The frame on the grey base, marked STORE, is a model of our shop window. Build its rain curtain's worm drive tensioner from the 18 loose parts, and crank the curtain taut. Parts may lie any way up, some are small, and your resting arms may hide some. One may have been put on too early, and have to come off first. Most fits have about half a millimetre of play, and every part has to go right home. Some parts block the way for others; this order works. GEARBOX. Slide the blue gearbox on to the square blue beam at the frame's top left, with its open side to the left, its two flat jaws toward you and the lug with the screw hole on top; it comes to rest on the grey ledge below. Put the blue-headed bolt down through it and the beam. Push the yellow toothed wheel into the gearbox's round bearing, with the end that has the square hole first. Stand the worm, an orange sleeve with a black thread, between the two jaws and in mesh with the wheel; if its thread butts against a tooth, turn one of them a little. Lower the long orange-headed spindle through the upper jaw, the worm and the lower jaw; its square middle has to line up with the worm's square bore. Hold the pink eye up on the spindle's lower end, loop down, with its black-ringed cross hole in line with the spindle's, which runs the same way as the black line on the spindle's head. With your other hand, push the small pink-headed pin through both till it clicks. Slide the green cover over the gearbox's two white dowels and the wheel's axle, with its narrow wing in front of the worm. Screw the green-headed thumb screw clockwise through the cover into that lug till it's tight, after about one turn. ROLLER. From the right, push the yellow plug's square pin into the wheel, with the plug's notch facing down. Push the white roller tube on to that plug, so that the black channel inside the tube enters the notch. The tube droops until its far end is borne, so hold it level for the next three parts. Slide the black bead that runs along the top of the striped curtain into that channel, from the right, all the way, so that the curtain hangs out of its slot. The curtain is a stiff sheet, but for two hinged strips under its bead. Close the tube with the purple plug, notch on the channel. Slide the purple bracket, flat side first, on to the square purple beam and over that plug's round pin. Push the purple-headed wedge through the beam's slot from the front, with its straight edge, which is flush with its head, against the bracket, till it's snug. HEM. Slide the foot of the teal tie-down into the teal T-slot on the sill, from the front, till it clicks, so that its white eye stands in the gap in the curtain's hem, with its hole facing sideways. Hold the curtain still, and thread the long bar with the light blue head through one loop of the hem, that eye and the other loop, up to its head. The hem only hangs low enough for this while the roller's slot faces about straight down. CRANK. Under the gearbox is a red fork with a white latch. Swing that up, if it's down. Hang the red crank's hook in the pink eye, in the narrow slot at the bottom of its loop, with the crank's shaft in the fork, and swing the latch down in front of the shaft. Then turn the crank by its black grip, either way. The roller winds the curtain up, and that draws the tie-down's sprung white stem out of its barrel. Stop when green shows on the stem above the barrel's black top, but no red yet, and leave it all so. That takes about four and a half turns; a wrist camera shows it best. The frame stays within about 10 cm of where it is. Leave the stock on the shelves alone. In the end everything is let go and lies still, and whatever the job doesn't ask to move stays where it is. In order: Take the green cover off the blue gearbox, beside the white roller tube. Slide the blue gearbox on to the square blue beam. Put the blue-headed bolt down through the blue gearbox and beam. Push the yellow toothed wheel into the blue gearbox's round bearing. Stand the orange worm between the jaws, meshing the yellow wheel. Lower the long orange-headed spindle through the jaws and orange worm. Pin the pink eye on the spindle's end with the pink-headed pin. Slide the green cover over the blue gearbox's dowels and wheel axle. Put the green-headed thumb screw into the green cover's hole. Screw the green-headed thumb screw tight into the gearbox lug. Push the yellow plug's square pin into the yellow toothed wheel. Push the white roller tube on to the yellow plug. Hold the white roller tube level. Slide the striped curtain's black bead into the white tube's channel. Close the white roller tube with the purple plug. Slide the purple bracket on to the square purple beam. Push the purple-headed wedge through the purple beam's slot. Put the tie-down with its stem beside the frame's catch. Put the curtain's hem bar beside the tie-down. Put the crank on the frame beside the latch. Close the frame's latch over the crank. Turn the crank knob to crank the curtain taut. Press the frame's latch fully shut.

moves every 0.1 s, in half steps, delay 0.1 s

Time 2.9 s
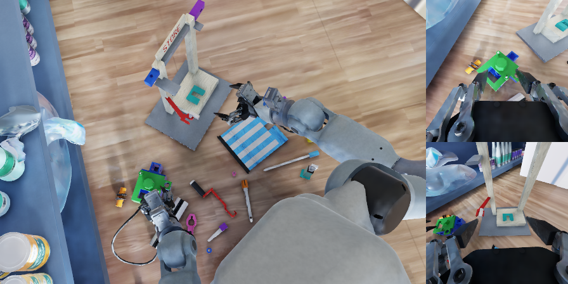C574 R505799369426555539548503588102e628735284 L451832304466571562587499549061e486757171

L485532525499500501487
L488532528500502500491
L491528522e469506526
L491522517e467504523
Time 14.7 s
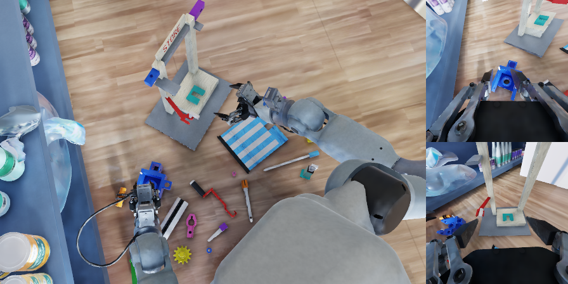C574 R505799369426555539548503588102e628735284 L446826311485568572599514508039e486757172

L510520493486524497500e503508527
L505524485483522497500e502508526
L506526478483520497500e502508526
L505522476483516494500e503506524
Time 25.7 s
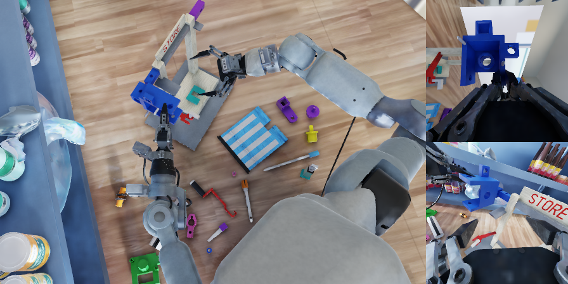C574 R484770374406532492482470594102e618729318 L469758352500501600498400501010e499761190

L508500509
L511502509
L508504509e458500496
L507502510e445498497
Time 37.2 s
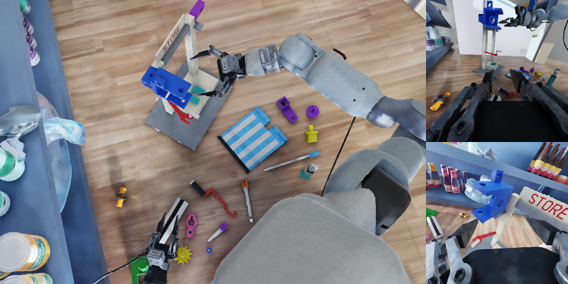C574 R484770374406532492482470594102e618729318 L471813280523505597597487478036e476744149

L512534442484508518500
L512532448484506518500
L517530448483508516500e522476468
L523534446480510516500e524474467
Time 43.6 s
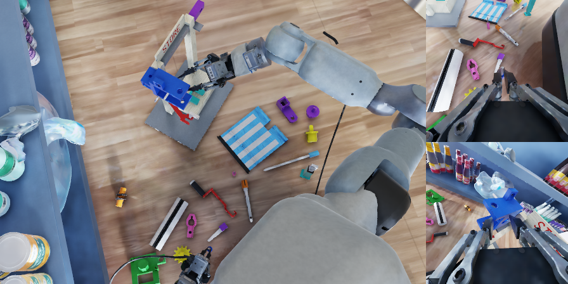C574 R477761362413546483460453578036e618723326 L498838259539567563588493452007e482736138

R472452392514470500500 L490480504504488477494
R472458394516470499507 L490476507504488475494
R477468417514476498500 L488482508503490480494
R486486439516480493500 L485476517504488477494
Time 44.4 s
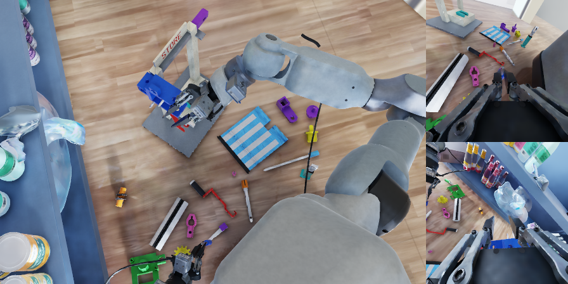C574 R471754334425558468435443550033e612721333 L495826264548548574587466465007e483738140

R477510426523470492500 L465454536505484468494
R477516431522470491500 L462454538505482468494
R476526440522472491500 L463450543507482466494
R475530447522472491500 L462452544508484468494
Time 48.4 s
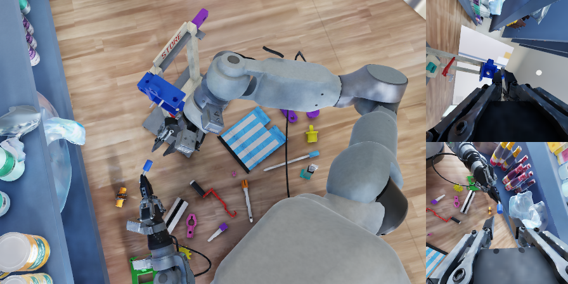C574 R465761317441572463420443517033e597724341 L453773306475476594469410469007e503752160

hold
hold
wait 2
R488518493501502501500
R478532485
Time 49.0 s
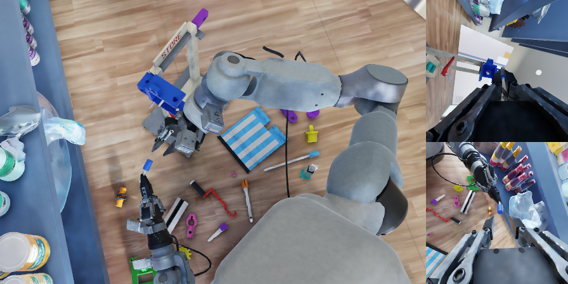C574 R464762317440572465420442517033e596724340 L453773306475476594469410469007e503752160

R481536477500502500500
R482530484
R483524485
R485520487
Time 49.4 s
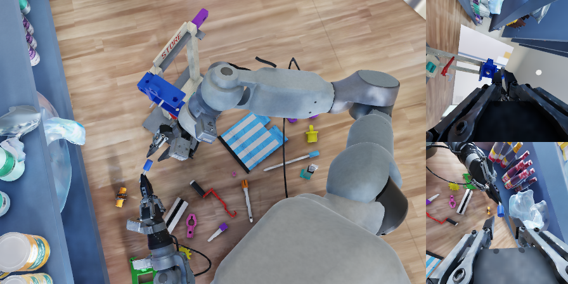C574 R460768314440572465421442517033e594728339 L453773306475476594469410469007e503752160

R493510493
R493508496
R490510495
R490512493
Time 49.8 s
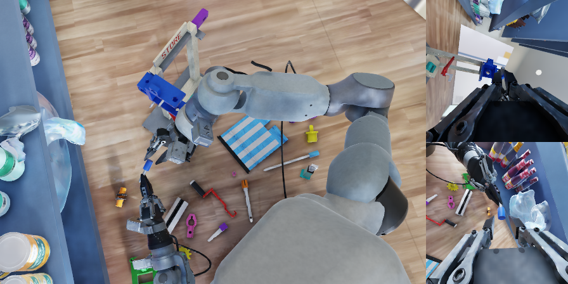C574 R458770313440572465420442517033e592729338 L453773306475476594469410469007e503752160

R490512493
R489512494
R493508496
R496502498
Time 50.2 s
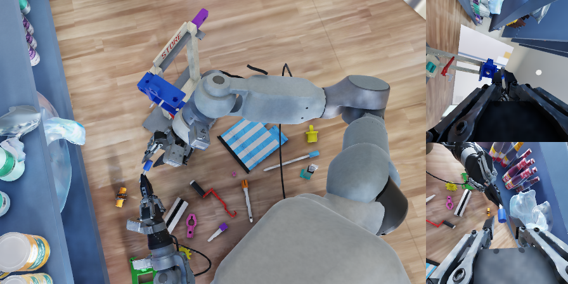C574 R457772311440572465420442517033e590731338 L453773306475476594469410469007e503752160

hold
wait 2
R500500500500500500490
hold
R500500500500500500469
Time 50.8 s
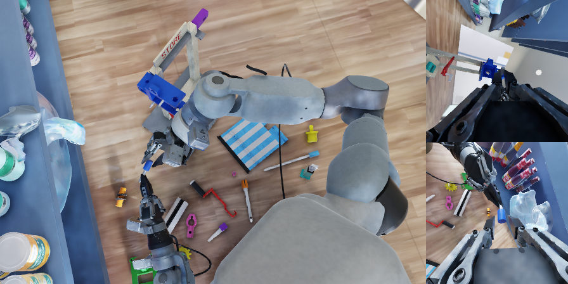C574 R456772312440572465420442517026e590731338 L453773306475476594469410469007e503752160

R500500500500500500474
R500500500500500500483
R500500500500500500483
R500500500500500500483
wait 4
L500500500500500500514
L500500500500500500512
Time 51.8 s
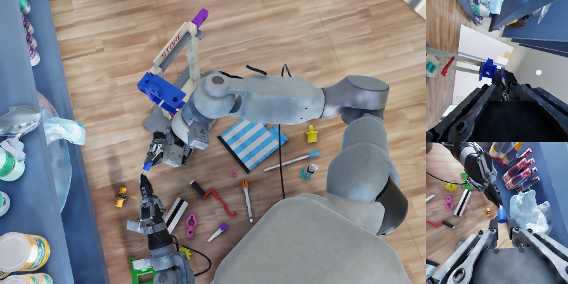C574 R456772312440572465420442517017e590731338 L453773306475476594469410469008e503752160

L500500500500500500510
hold
hold
hold
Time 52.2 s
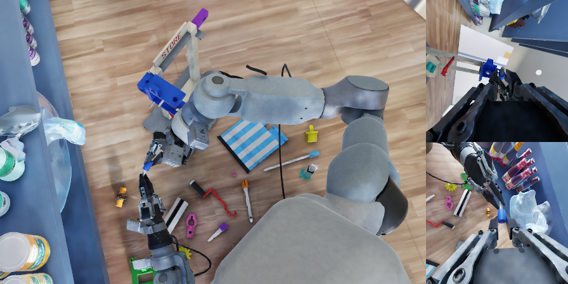C574 R456772312440572465420442517017e590731338 L453773306475476594469410469018e503751159

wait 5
L505506479
L510510464
L513514458
L506508475e480488475
L504506477e474490478
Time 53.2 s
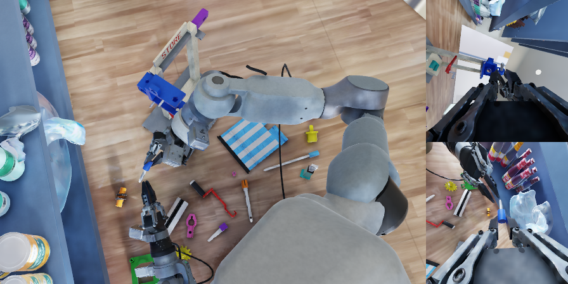C574 R456772311440572465420442517017e590731338 L454775300474477594469410469018e503749156

L508504482
L508504482
L508506482
L506504483
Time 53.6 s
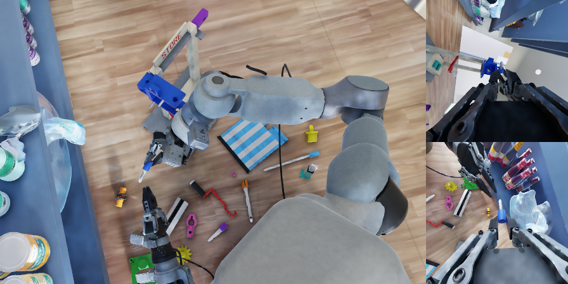C574 R456772311440572465420442517017e590731338 L455776297475476594470410469018e500748152

L505504485
L503504483e489492488
Re500500500 L502504487e475494488
Re500500500 L503502494e468496489
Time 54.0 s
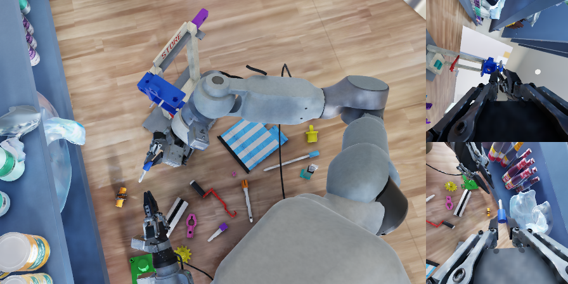C574 R456772311440572465420442517017e590731338 L456776294475476594470410469018e499746150

L504500499
hold
hold
hold
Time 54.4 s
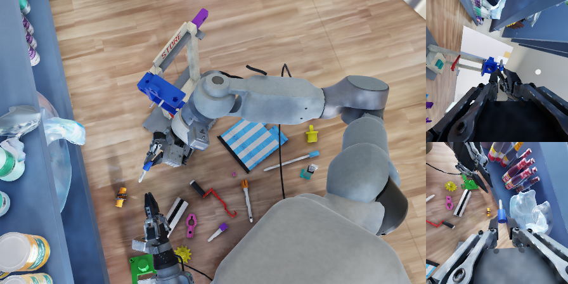C574 R456772311440572465420442517017e589730339 L456776293475476594469410469018e496746149

hold
R495492521513492496490
R493482542524486494490
R484466559530482497490
R487464562531482495490
R488460566531484495490
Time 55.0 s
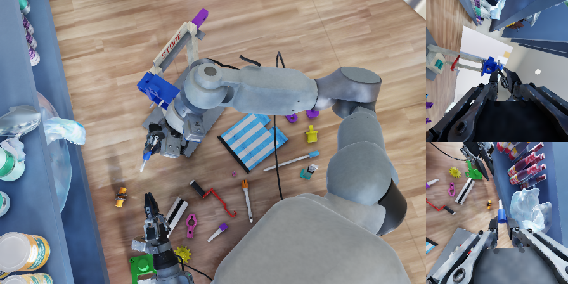C574 R456768322447581473417445497017e583726344 L456776293475476594469410469018e496746149

R489454568531482495490e462442547
R492452573531482495490e467430550
R495452582533484494490
R496452581533484494490
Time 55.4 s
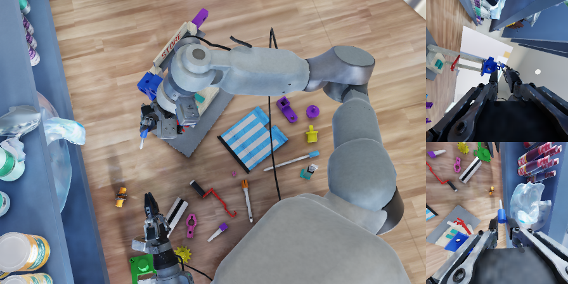C574 R455759336453587486416451475017e576715352 L456776293475476594469410469018e496746149

R495452579533484494490e478432535
R495456573530486494490e485426533
R501460574528486495490
R501472551520490495490
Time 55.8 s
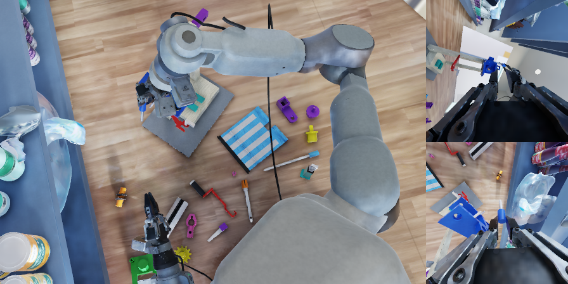C574 R454751351458591500418462456017e572705357 L456776293475476594469410469018e496746149

R503476552520492495490
R501474559527488494490e497440517
R501480542519492496490e504436519
R503482544521490496490
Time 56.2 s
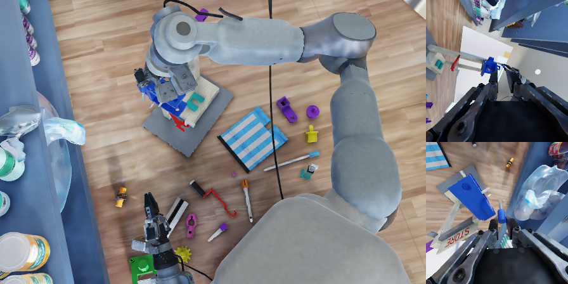C574 R455746361460591510420471447017e571698360 L456776293475476594469410469018e496746149

R504490548524488494490
R503490535519492496490
R502498528519492496490e503456509
R502504528520490495490e504448510
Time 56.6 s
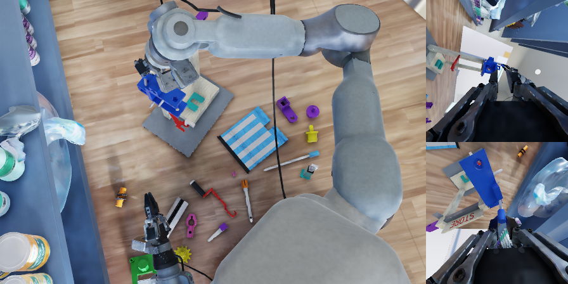C574 R455745369462590521423482438017e571692361 L456776293475476594469410469018e496746149

R506502530520492495490
R504500516511494498490
R501506507509494497490
R500510508510494496490e498470504
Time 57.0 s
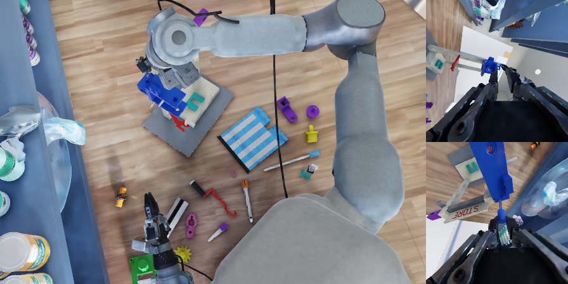C574 R456745374463588529426491434017e572686362 L456776293475476594469410469018e496746149

R501514504510494496490e498464504
R503510509513494496490
R503510509511496498490
R501512504509496497490
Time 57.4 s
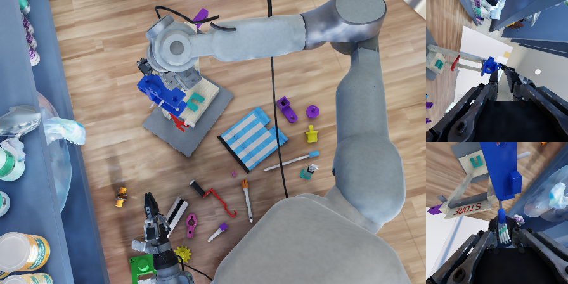C574 R456747376464587535428498431017e571682362 L456776293475476594469410469018e496746149

R499508499504496499490e499484501
R499506496e499484501
hold
hold
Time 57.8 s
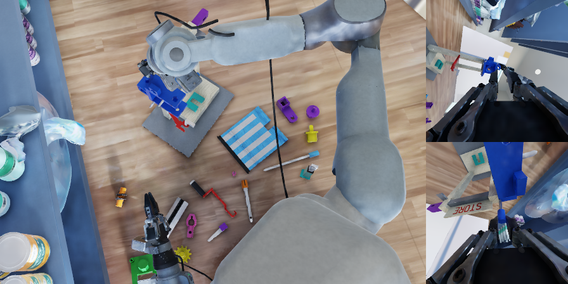C574 R456749376464586536429500430017e571681363 L456776293475476594469410469018e496746149

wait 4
R501506499
R501514499500500503490
R501514499
R503514497
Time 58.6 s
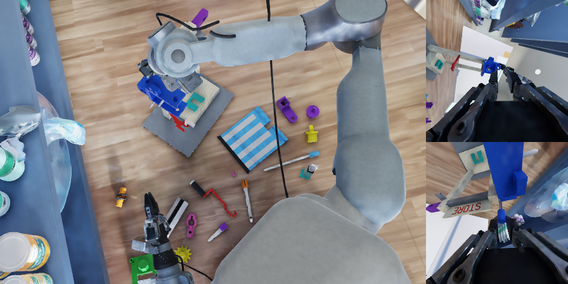C574 R456750376463586536429499430017e572681362 L456776293475476594469410469018e496746149

R500510497e499486501
R500512497e499484501
R501510499
R501512499
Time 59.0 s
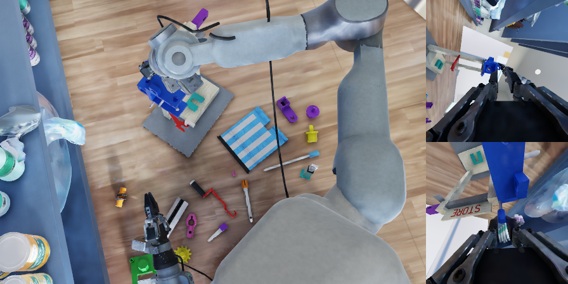C574 R456751376463585536429498430017e572680363 L456776293475476594469410469018e496746149

R503516497
R504518496
R504522496
R506520495
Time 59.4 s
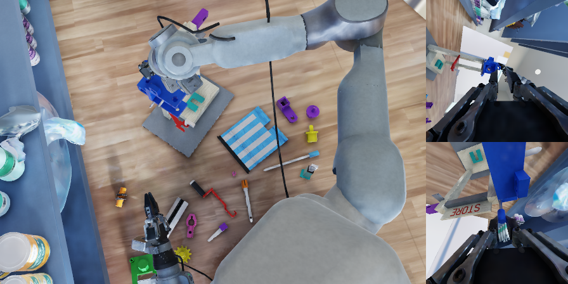C574 R455751376462585537429498430017e572680363 L456776293475476594469410469018e496746149

R507520493
R507520493
R507520493
R507520493
R507520493
R507520493
R507520493
R507520493
R507520493
R507520493
R507520493
R507520493
R506512495
R504506496499500499490
R501498499
R500492500500500500490
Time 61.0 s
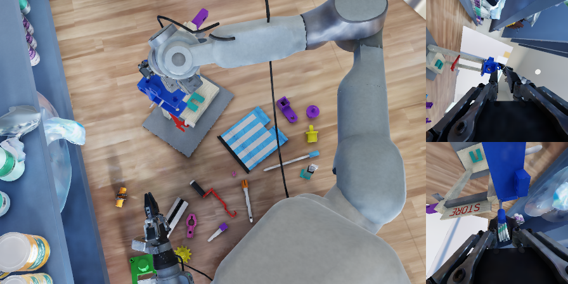C574 R455751376462585536429498430017e572680363 L456776293475476594469410469018e496746149

R499492501
R499496501
hold
hold
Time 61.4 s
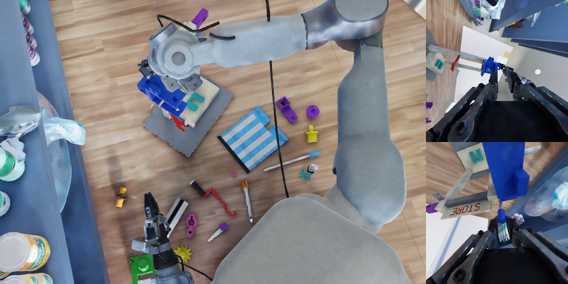C574 R455750376462585536429498430017e571680363 L456776293475476594469410469018e496746149

R498500489500504500490
R495500480501510501490
R491502470500510500490
R492504471500508500490
R495502480500506500490
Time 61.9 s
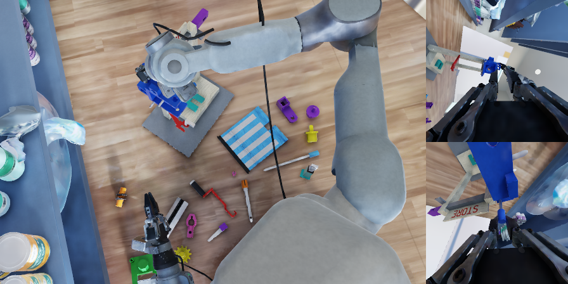C574 R454750372464584540424498435017e568680363 L456776293475476594469410469018e496746149

R498506489e487484501
R499510496e493480501
R500510500
R501510501
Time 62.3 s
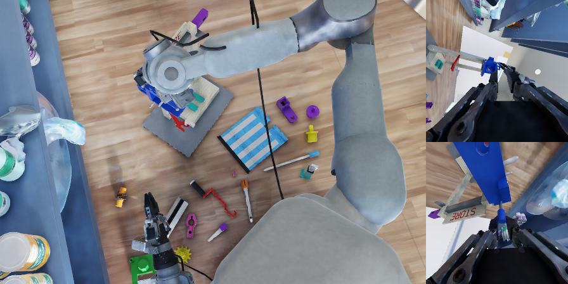C574 R454751371465585540423498436017e567678363 L456776293475476594469410469018e496746149

R500510500
R500512500
R501514499e496490501
R501512499e494486500
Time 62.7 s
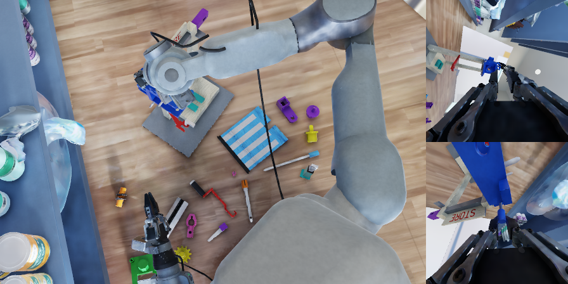C574 R454753371465584540423498436017e566678363 L456776293475476594469410469018e496746149

R501506501
hold
hold
hold
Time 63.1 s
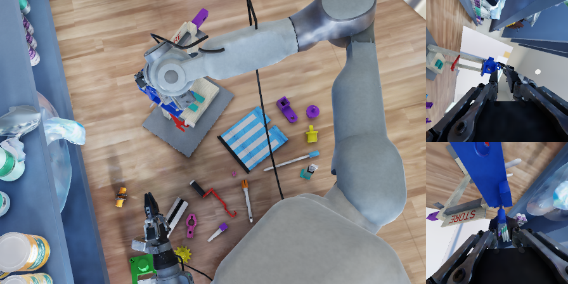C574 R454753371465584540423498436017e566677363 L456776293475476594469410469018e496746149

R500510500
R500516500
R500520500
R499520499
R499518499
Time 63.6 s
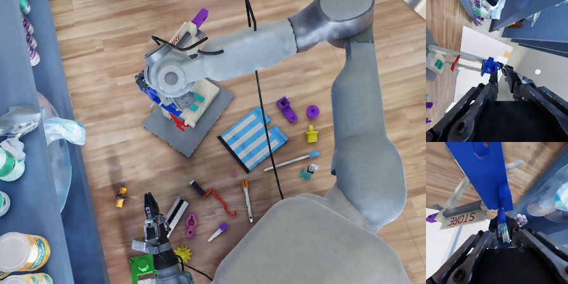C574 R454756371465585540423499436017e566677363 L456776293475476594469410469018e496746149

R500518500
R500514500
R501508499e494492500
R499504499e494490500
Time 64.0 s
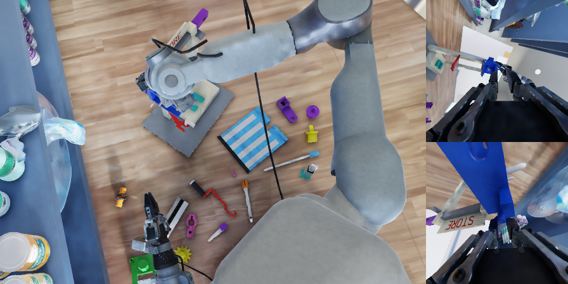C574 R454758371465585540423498436017e565678363 L456776293475476594469410469018e496746149

hold
hold
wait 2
R500500500499500499514
R500500500499500499508
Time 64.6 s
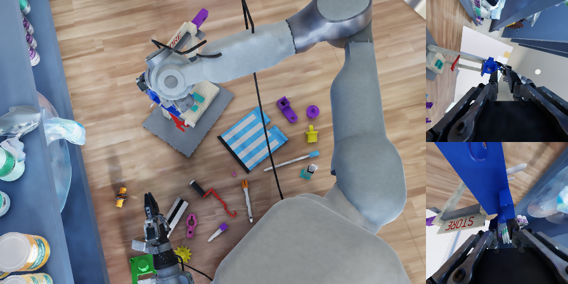C574 R454759371465585540423499436018e565677363 L456776293475476594469410469018e496746149

R500500500500500500506
hold
hold
hold
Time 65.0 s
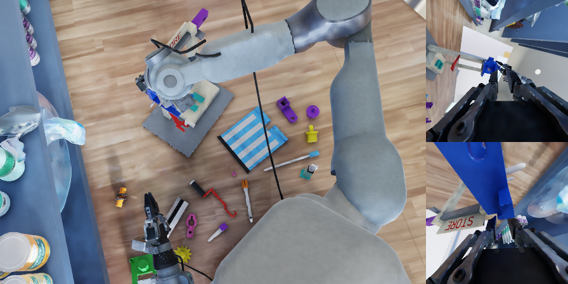C574 R454759371465585540423499436025e565676363 L456776293475476594469410469018e496746149

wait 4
R506486492
R512472486
R512460483
R510458485
R512460483
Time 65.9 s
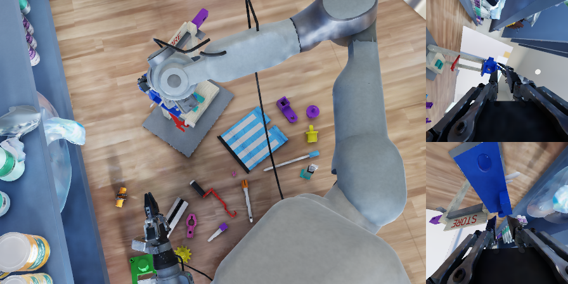C574 R457753368466585540423499436025e567675363 L456776293475476594469410469018e496746149

R512460483
R505474490
R500488497e500482500
Re497486500
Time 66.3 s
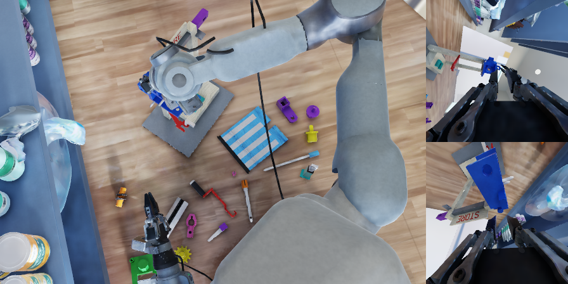C574 R459748366465585540423498436025e569673363 L456776293475476594469410469018e496746149

hold
hold
hold
L502478468494498514529
